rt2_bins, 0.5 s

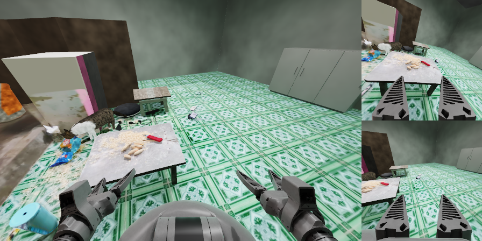R 343 -271 239, 93 0 -37, 0 -100 0, 119. L 339 279 222, 92 2 -39, 14 -95 28, 119. Base. Camera 37 26 689, 84 0 -54, 0 -100 0

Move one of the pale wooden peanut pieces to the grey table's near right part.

0 128 128 128 128 128 128 3 128 128 128 128 128 128 3 148 131 124
